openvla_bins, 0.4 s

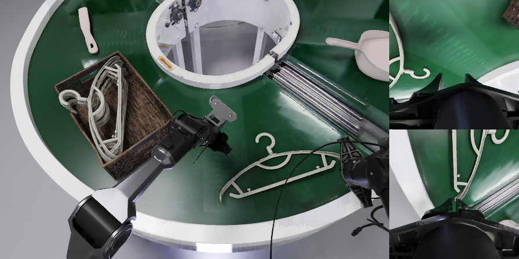R 384 106 735, 13 11 99, -28 -95 14, 5. L 60 18 831, 32 -4 95, -74 -64 22, 34. Camera 879, -7 -48 -87

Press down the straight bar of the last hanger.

109 120 160 95 118 130 17 166 154 133 129 143 148 102
